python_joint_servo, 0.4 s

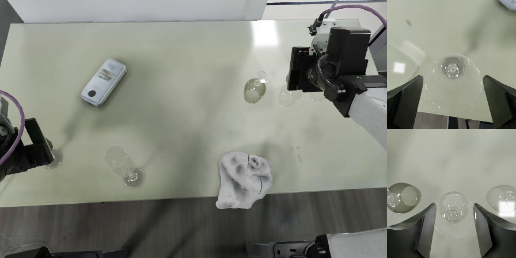R joints 0 94 64 -13 0 0, 434 -309 116, 73 0 -68, 0 -100 1, 53. L joints 10 54 36 -25 0 0, 266 354 116, 72 12 -69, 17 -99 0, 86. Camera 58 -5 718, 37 -3 -93, -4 -100 2
right.servo_j([-0.001, 1.640, 1.114, -0.228, 0.001, -0.008])
right.gripper.move(0.053)
left.servo_j([0.167, 0.947, 0.621, -0.433, 0.003, 0.000])
left.gripper.move(0.086)

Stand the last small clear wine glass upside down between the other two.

right.servo_j([-0.001, 1.672, 1.109, -0.169, 0.001, -0.009])
right.gripper.move(0.012)
left.servo_j([0.165, 0.979, 0.603, -0.361, -0.001, 0.001])
left.gripper.move(0.087)
